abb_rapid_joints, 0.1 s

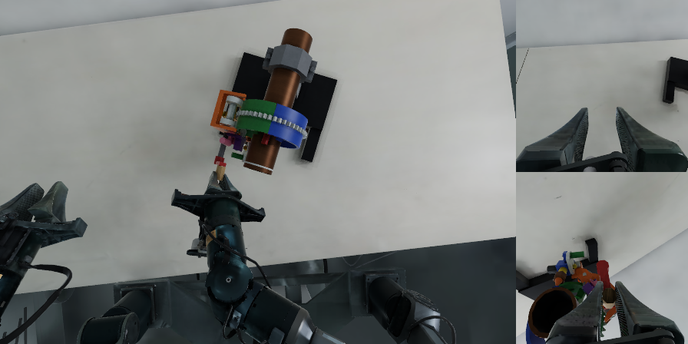R joints 66 109 -81 -44 48 -63, 295 66 190, 66 16 -74, 28 85 44, 15. L joints 3 57 -50 -3 42 4, 291 316 292, 74 3 -67, 4 -100 -1, 34. Camera 296 -17 696, 2 1 -100, -5 -100 -1
T_ROB_R: MoveAbsJ [66.0,108.5,-80.9,-43.8,47.9,-63.1], vmax, fine, tool0;
T_ROB_R: g_MoveTo 15.1;
T_ROB_L: MoveAbsJ [2.8,57.0,-50.5,-3.0,41.6,4.3], vmax, fine, tool0;
T_ROB_L: g_MoveTo 34.2;

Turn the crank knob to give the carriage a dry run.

T_ROB_R: MoveAbsJ [65.9,107.6,-79.4,-43.3,48.8,-62.7], vmax, fine, tool0;
T_ROB_R: g_MoveTo 0.0;
T_ROB_L: g_MoveTo 34.4;
